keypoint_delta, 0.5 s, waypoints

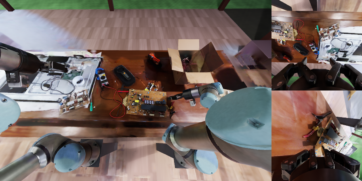R 284 706 312, -65 75 13, -70 -53 -47, 27. L -387 350 302, 0 88 47, -100 1 -1, 88. Camera 775, -1 88 48, 100 1 0

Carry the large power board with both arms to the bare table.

R505515502493500488486478529
